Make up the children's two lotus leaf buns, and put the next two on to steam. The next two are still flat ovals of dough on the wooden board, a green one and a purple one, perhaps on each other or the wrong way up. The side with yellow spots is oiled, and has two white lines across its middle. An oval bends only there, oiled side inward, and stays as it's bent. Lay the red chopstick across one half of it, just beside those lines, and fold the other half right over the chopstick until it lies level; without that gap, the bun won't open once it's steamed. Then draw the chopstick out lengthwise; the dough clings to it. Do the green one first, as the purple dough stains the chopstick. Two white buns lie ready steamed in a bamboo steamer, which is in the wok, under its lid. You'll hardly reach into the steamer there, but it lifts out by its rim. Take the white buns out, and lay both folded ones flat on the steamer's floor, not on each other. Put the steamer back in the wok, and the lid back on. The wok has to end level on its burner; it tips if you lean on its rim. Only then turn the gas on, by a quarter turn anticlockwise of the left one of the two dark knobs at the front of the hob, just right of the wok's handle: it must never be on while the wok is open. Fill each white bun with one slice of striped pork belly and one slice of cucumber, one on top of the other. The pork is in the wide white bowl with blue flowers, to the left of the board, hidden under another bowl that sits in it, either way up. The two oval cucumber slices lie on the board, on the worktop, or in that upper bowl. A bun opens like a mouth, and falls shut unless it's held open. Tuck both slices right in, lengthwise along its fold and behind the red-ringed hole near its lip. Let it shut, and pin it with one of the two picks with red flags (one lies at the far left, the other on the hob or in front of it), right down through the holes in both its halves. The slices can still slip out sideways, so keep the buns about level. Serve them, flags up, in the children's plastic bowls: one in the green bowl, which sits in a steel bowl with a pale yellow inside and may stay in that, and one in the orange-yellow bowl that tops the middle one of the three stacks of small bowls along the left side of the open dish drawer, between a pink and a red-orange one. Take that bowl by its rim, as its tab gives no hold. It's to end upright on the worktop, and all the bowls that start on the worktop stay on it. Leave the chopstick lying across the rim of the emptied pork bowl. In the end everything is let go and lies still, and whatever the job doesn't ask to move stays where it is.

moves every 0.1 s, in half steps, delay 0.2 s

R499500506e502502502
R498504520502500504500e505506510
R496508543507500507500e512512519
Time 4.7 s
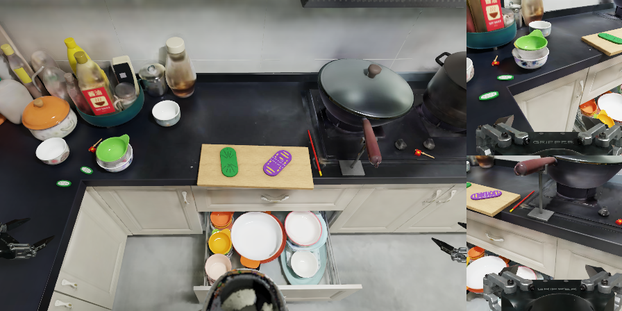C555 R653698324463556574590501544104e632691201 L365699328541559569586501449103e379689203

R491512563509502511500e517518529
R487514579511502515500e519522538
R480514596512502517500e524522550
R477516610510502519500e527520560
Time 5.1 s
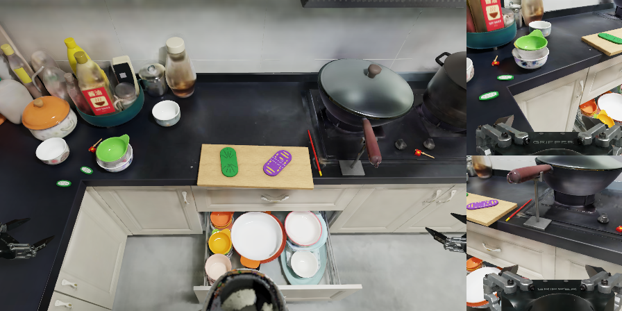C555 R651699336460548578590505543104e635694207 L365699328541559569586501449103e379689203

R472514621508504519500e528516570
R471516629506506520500e528512574
R467516631504508520500e527504578
R467520631500510518500e523494580
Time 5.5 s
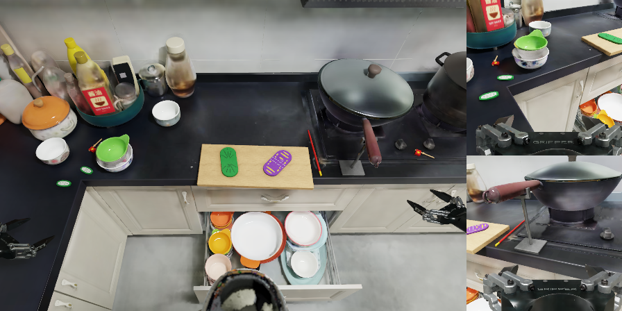C555 R645702364457535583590516540104e641697222 L365699328541559569586501449103e379689203

R471520627495514514500e521484582
R477522622493516509500e517472581
R483524610488518505500e515460577
R498526597486522501500e510450571
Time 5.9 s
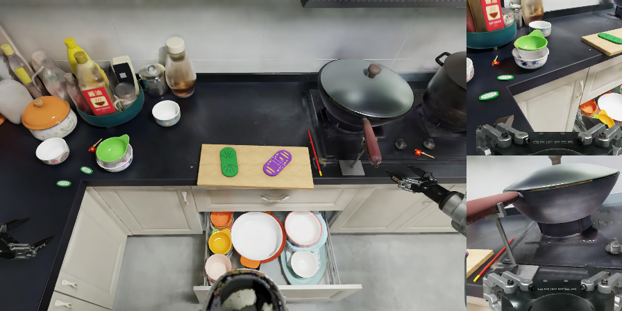C555 R640706388462534586592525531104e644693236 L365699328541559569586501449103e379689203

R517526581484526497500e506442564
R536528563479528494500e501438556
R556524543479532490500e496432547
R578512521481536488500e493422531
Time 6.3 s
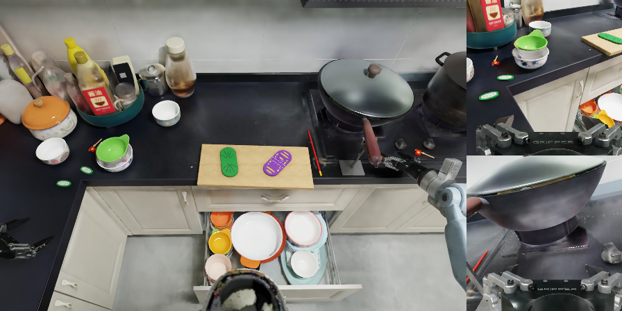C555 R642711405478544587596527510104e646682249 L365699328541559569586501449103e379689203

R605502503481540484500e490416521
R613488484482538481500e487422513
R614488468484538483500e484432505
R613484456485538485500e484438497
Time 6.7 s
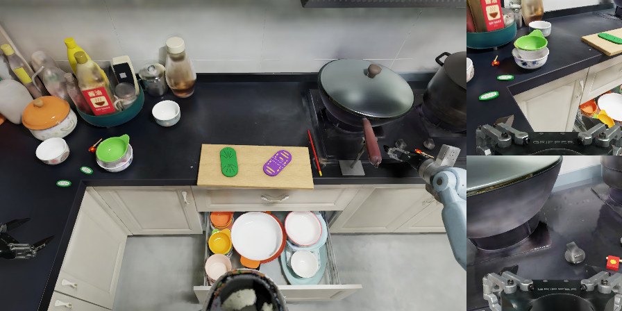C555 R660712406506557582597517481104e644668255 L365699328541559569586501449103e379689203

R604478449487534487500e486446495
R594474446489530489500e485454491
R578478449491524491500e487464489
R559482461495518492500e491474491
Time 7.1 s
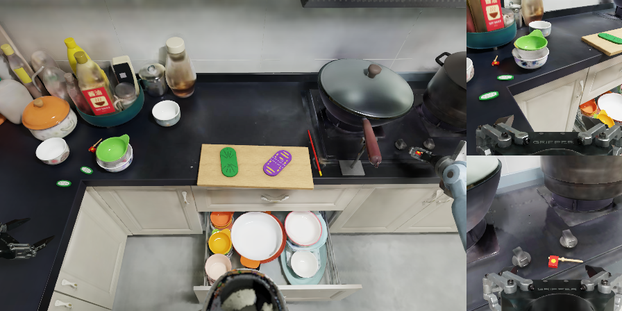C555 R681708397530563572590506457104e641657254 L365699328541559569586501449103e379689203

R536490475498512496500e495486494
R515496489e498494498
R504498498
hold
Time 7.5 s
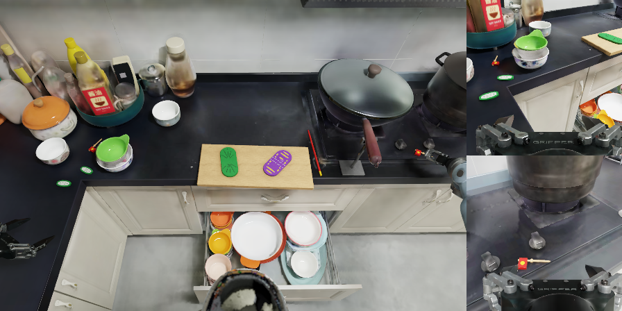C555 R689706391539563567586502449104e640653253 L365699328541559569586501449103e379689203

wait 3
L502500504e498500502
L505500516502502502500e497502506
L513498533506504503500e491502515
L524496550508508503500e486504523
L534494563510510505500e483504532
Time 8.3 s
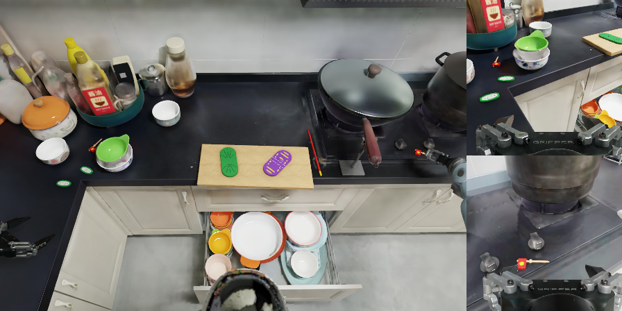C555 R689706391539563567586502449104e639652253 L366698331541558570585503448103e378689205

L543490579514512505500e479504540
L554486590518512504500e478504546
L565482601520514504500e477504554
L580474608522514504500e475502562
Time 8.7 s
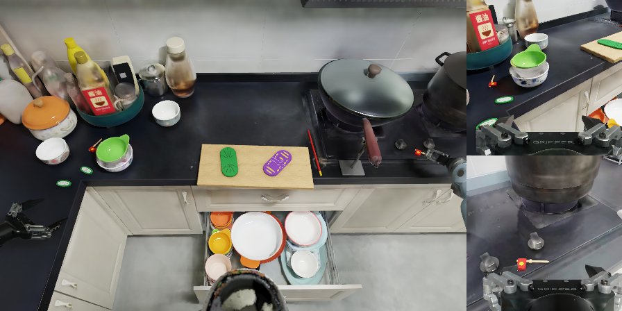C555 R689706391539563567586502449104e639652253 L374696347544552573581512443103e374689213

L594464612526514502500e476502568
L610456613528516500500e476498574
L626448612528516498500e477494582
L640440608528516496500e482492590
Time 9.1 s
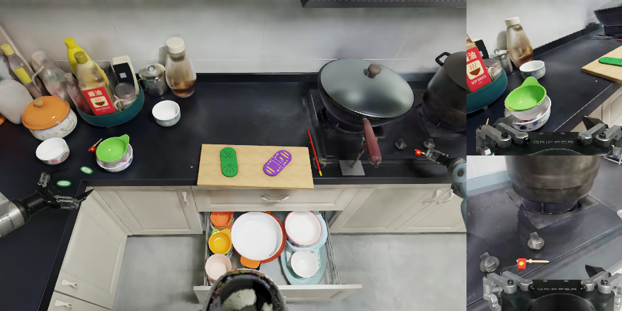C555 R689706391539563567586502449104e639652253 L391688370550538577575524439103e369689226

L651432599529516491500e486488594
L660426590529514487500e490484595
L665424578527512484500e496478597
L672422563525512482500e503474600
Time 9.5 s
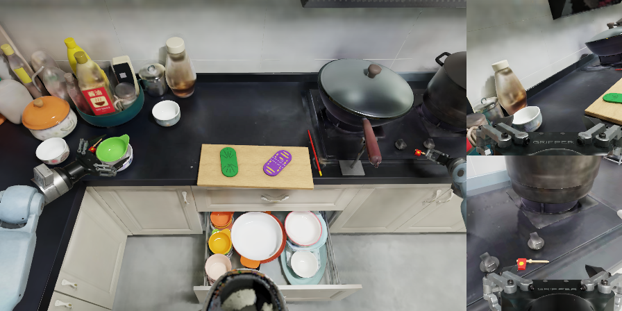C555 R689706391539563567586502449104e639652253 L421673392559518579572533439103e367687245

L673426551520510478500e509470602
L674430539516510477500e517464603
L669440527510508475500e523460600
L660450520506504473500e531456598
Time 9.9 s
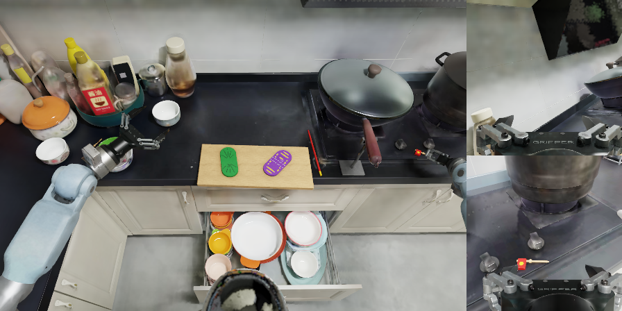C555 R689706391539563567586502449104e639652253 L455656404565495576573531439103e368681265

L654464511502502476500e536452593
L645482503496502476500e544448589
L633498501490498477500e549446584
L620520498486494481500e557444579
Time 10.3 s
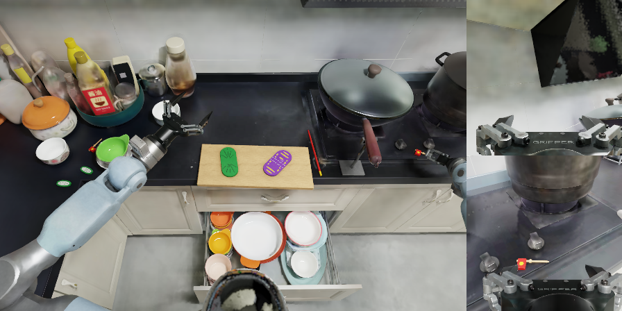C555 R689706391539563567586502449104e639652253 L485647408562480576578516440103e376671285

L610536492485492485500e560444571
L595554490481490488500e566442565
L579568487477488492500e569442556
L565582484476484496500e571444550
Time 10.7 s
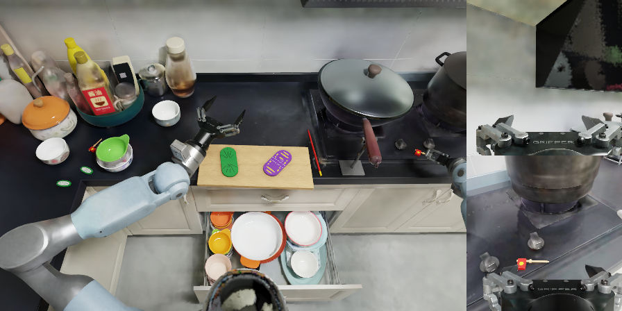C555 R689706391539563567586502449104e639652253 L506653409554482582584498445103e388660300

L549590482476482500500e574446544
L534600477476480504500e576448538
L514600475478478506500e575450530
L500600472479478508500e572454524
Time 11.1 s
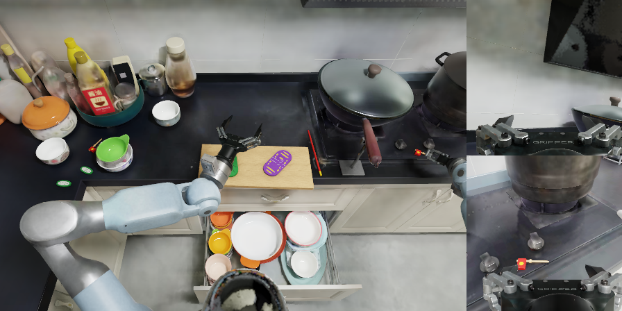C555 R689706391539563567586502449104e639652253 L515672406541496591591488459103e403649309

L485596469481476512500e570458518
L475588468483476514500e567462514
L469582467485476513500e565464510
L459568469487478513500e559470507
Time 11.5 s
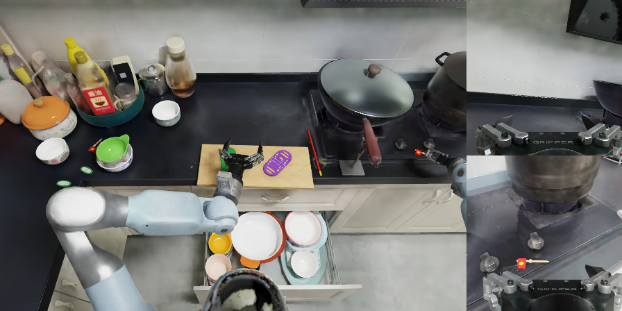C555 R689706391539563567586502449104e639652253 L512692401523512597597489478103e417641314

L459560469489480513500e551474504
L457548472493480511500e546478502
L464540475493484511500e540482503
L468530481495488508500e530486499
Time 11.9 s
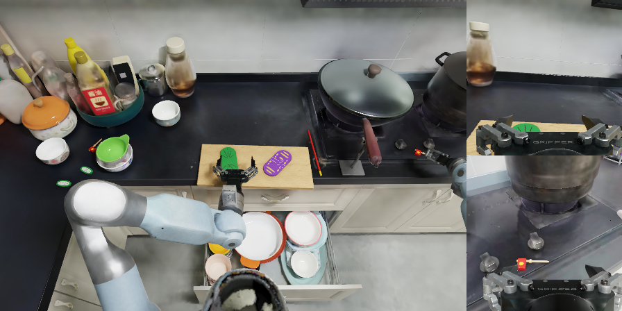C555 R689706391539563567586502449104e639652253 L503705395506521598600496495103e427635315

L477518486497490506500e522490498
L485512489498494504500e514494501
L496502496e506496499
hold
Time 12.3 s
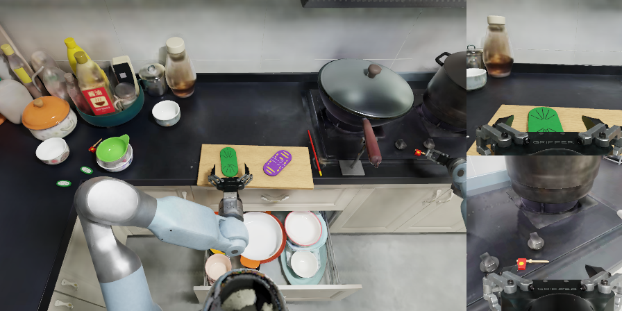C555 R689706391539563567586502449104e639652253 L497709391498524597600501502103e432633316

hold
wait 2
R479512512500500500460 L498522520500500500481
R456524524500500500460 L496542543500500500481
R452524524498498500460e482464526 L493544541498498500485
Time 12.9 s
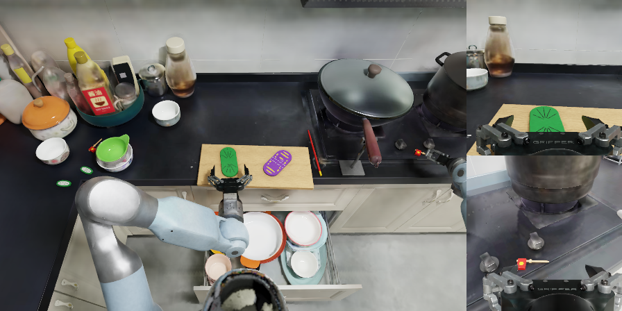C555 R689706392540563567585502448095e639651254 L498710393498524597600501502100e433635317

R454520524498498500462e478458528 L495532531500498500495e482550528
R460520524498498498474 L500524526e476552526
R460528520498498500485 L494530523
R471512515 L499514514
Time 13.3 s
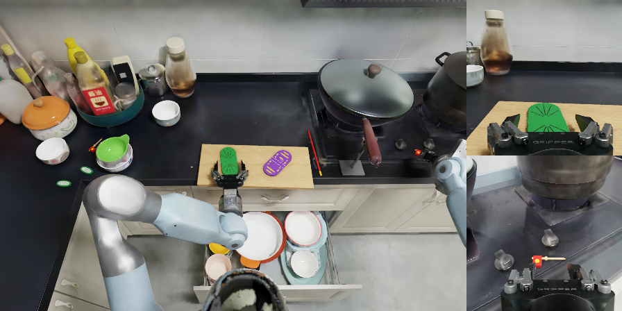C555 R680711397539563567586501448040e636646259 L497717400497524597600501502086e433641321

R485502507e491484509 L501506506
R494498505e492486505 Le486514503
Le486514503
hold
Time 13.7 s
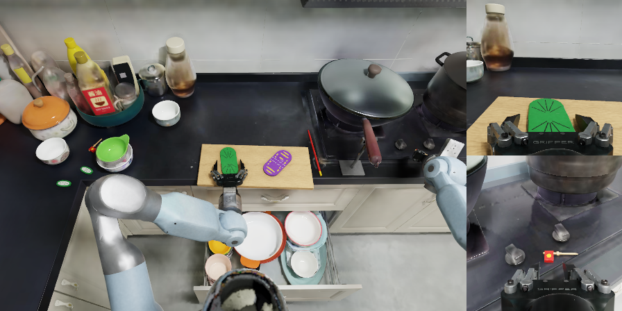C555 R676712399539563567586501449037e635645261 L497719401498523597600501502086e431645323

L500500500498500500460
L500500500498500500460
L500500500500500500460
L500502500500500500460
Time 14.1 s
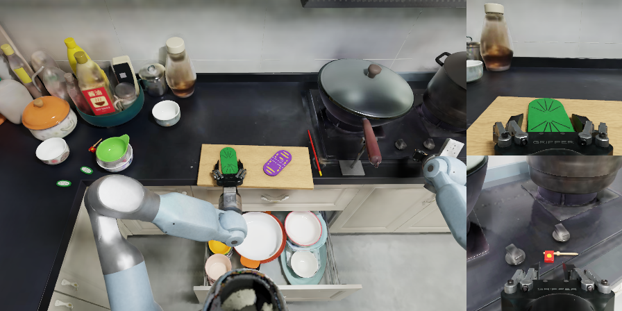C555 R676712399539563567586501449037e635644261 L497719401497524597600501503062e430646323

L500502500500500500460
L500502500500500500460
hold
hold
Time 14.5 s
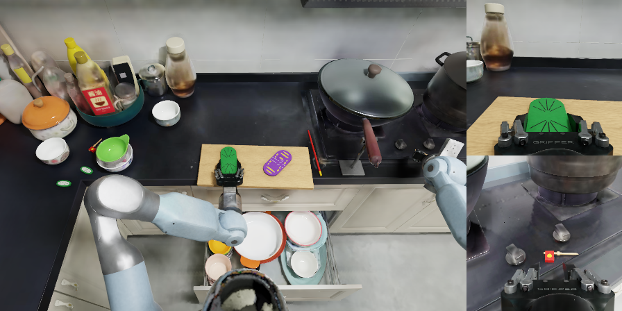C555 R676712399539563567586501449037e635644261 L497719401497524597600501503062e430646323

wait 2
L500490500
L500480500
L500474500
Re490484503 L502474500e481500494
Re488482505 L502478500e482504496
L502482500
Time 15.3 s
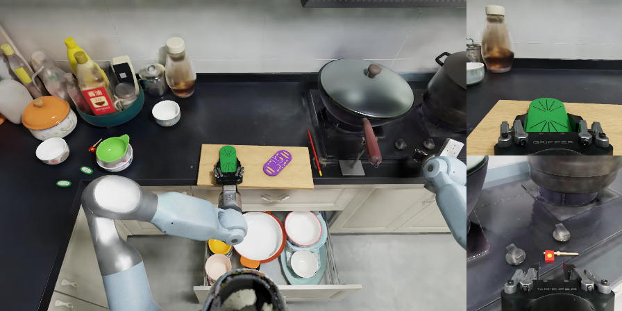C555 R676713399538564567586502449037e634644261 L496715401497524597600502503062e428645322

L502484500
L502484500
L502482500
Re490484505 L502484500
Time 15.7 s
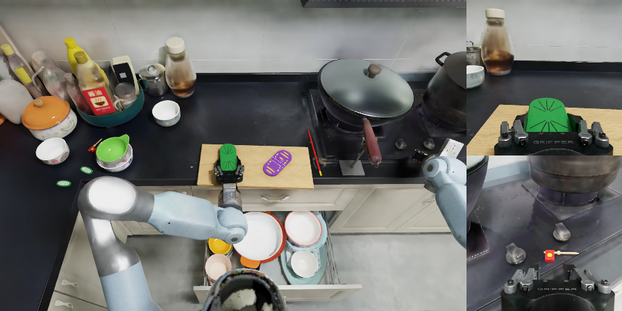C555 R676712399539564567586501449037e633642262 L496713401497524597600501503062e426645321

Re490486505 L502488500
L502492500
L502494500
L502494500
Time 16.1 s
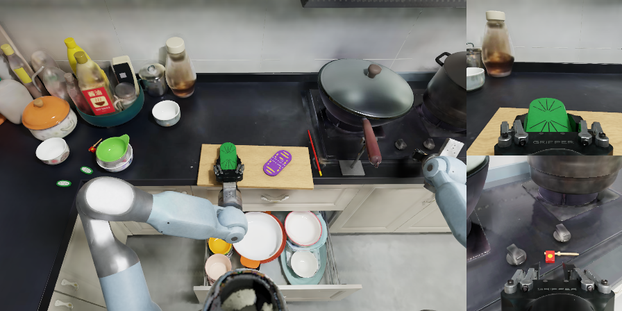C555 R676712399539563567586501449037e632640263 L496712401497524597600501503062e426644321

L502496500
hold
hold
hold
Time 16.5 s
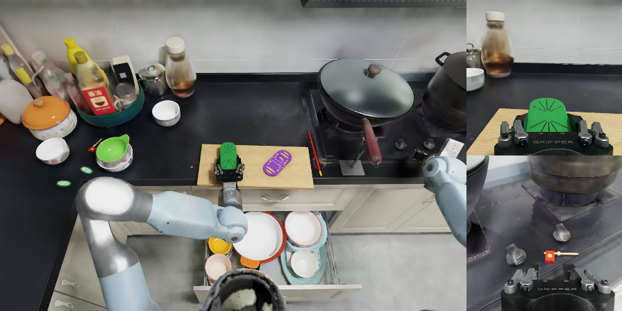C555 R676712399539563567586501449037e632641264 L497712401497524597600501503062e423644319

R512522519 L498488502500512500490
R521542536500504500500 L494476503500522500490
R521540534 L486478501502518500490
R515524531 L490478499502522500490
R515518529 L492474499500528500490
R510512521 L482466502502528500490
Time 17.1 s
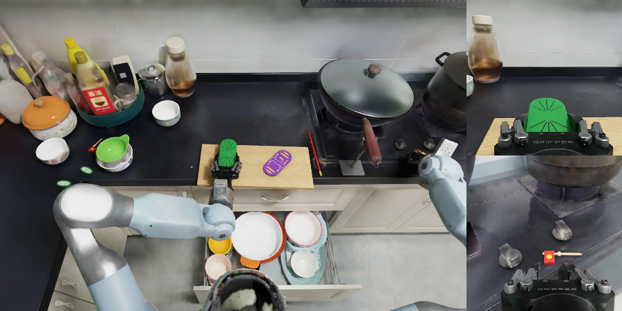C555 R680720405540564566585501447037e632643271 L497707402514524596599501485062e411644312

R505506514 L486464501502530500490
R499502506500500500464 L484468503502528500490
R496502502500500500464 L482464506502528500490
R494502501500498500476 L486480505518524541490
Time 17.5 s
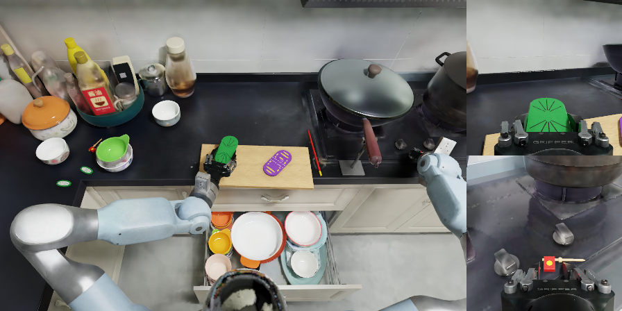C555 R682722408541563566585501447025e631644275 L496700402535523591593501463062e397644301

R494502501500498500484 L487488507539520579490
R496502500500500500484 L498502500542522595490
R498502500500500500484 L492504503542520595490
R498472500 L492500503540518587490
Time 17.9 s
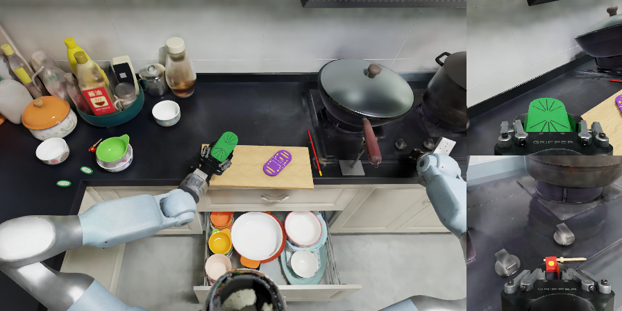C555 R682722408540563566585501447017e631644275 L495697402541523588573550453062e396638293

R498442500 L492502503537516581490
R498436504 L494500503527512558490
R500464504 L494500503528514564490
R500492500 L494502503537518585490
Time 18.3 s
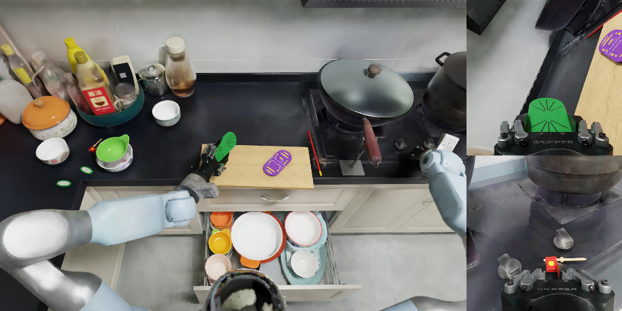C555 R681714408540563566585501448017e630642274 L496697402540522589527590465062e409624291

Re490488505 L494498505544520595490
Re490486505 L492500505544520593490
R500494502 L492498505544520593490
R498496502 L492498503542520595490
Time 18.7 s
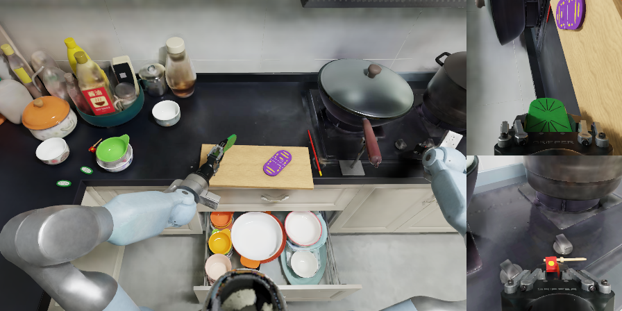C555 R681714408540563566585501447017e629640274 L496697402539521589462592495062e429612288

R498496502 L494498503542520595490e611478482
R498496500 L492496505545520597490e575490489
R498496500 L492498505544520593490
R498496502 L496496504536522591490
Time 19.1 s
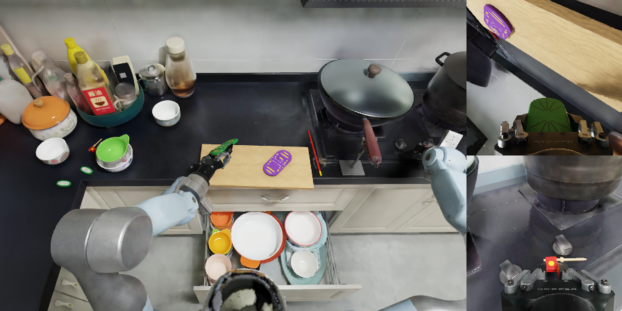C555 R682714407540563566585501447017e629640274 L496698401539520590414542528062e451606284

R498496502 L494496505525510552490
R498496502e492490505 L487516507525512508490
R498496502e490490505 L484554501527520488490e109698616
L474542506524514480490e155700600
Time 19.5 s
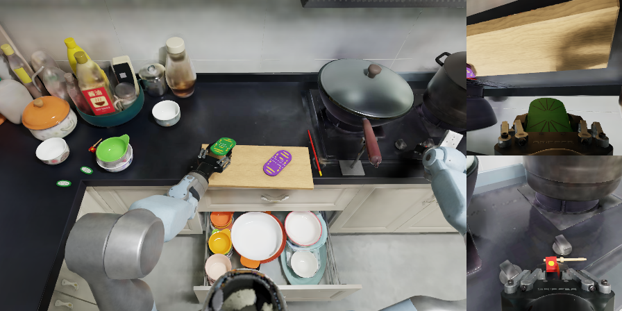C555 R681714408540563566585501447017e628639274 L497699401541523588410496543062e445610286

L463536513530512479490e215718575
R498496502 L453542518530508479490e277720549
R498496502 L455554516517502486490e362670532
L469560511503498492490e435604518
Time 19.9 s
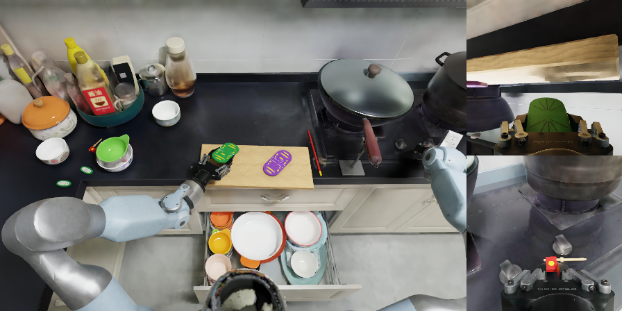C555 R681714407540563566585501447017e628639275 L497706401553507584415497553062e408631298

L494532503
L502514500
L500504502500500500519e484524497
L500504500500500502519e484522497
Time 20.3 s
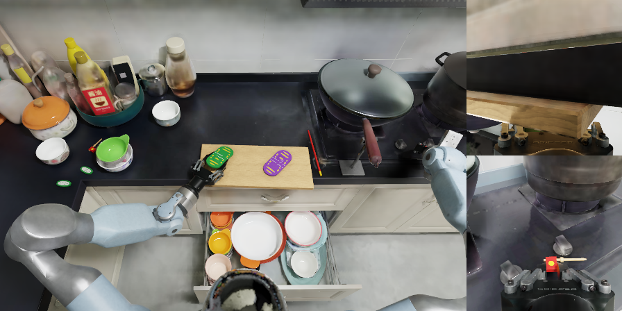C555 R681713408540563566585501447017e628638275 L493714402552504585415499552062e394649301

L498504500500498500517
L502504500500500500507
L504504498
L504504498
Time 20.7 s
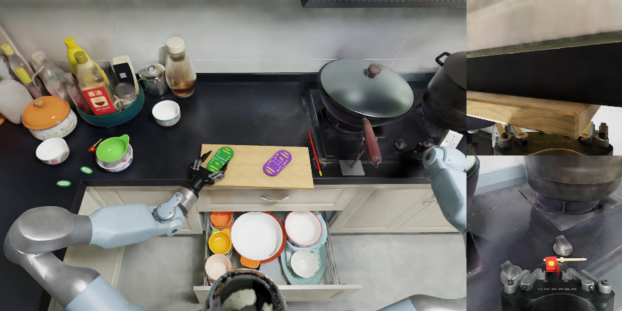C555 R681713408540563566585501447017e628638275 L492714402552503586414499552078e392651301

L502504498
L502504498
L502504498
L502504498
L502504498
L502504500
L491488485
L484474473
L481468471e449522446
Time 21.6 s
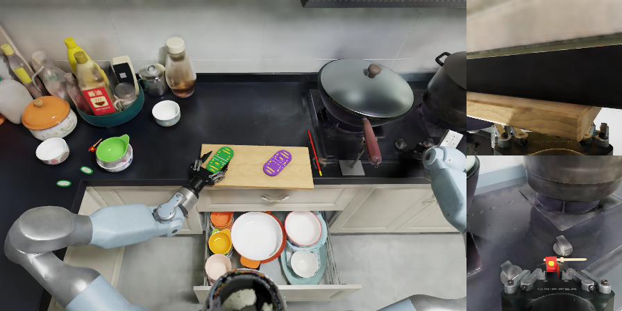C555 R681713408540563566585501447017e628638275 L492714401552504585415499552079e390652299

L492482481e455538462
L491484487
L493486485
L493482485e471526468
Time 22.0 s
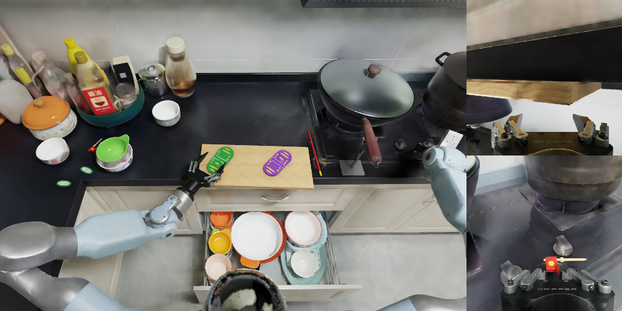C555 R681713408540563566585501447017e628638275 L489709396552504585415499552079e383656291

L493488487e471534470
L493490491
L497492492
L497492492
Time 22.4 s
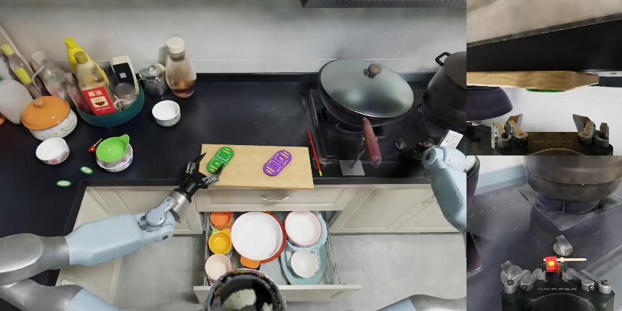C555 R681713408540563566585501447017e628638275 L487707394552504585415499552079e379659286

L497492494e484520483
L495492494e484524483
L495494494
L500496496
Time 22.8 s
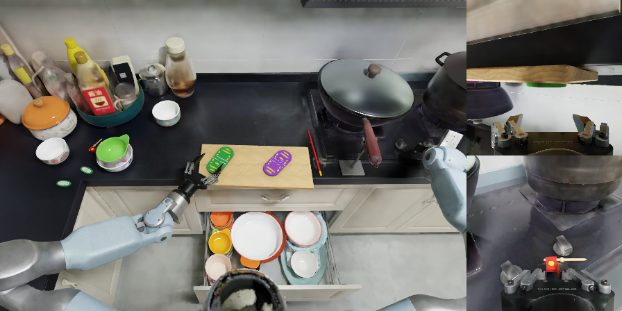C555 R681713408540563566585501447017e628638275 L487705393552504585415499552079e377661284

hold
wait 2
R476500482500496500490
R453500462500494500490
R440506451498492502490
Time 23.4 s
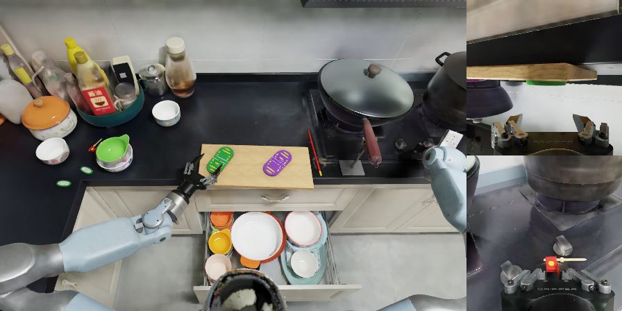C555 R680712407540563567586501448017e628638272 L486705393552504585415499552079e376663283

R455508466498494502490
R459506467498494500490
R450506458500492498490
R440506451500492500490
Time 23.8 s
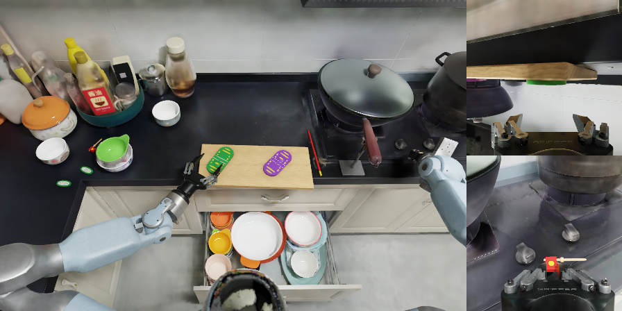C555 R670712399537563568588501452017e629636263 L487705393552504585415499552079e376663283

R457508466498494502490
R457504468498494500490
R450506458498492500490
R438506451500490500490
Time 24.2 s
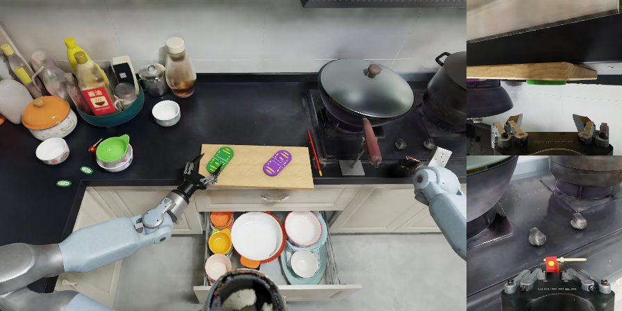C555 R661712392533563570590501456017e630635254 L487705393552504585415499552079e376663283

R459504467500494500490
R457504466498494500490
R452502458498494498490
R440504453500492498490
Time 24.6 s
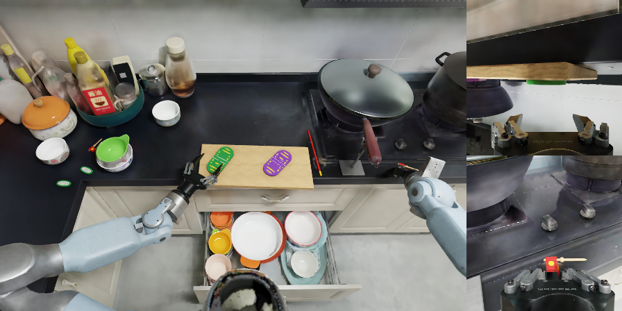C555 R652713384530563572592502461017e629633245 L487705393552504585415499552079e376663283

R457506468498494500490
R457506470498494500490
R447502466500492500490
R432506460498490500490
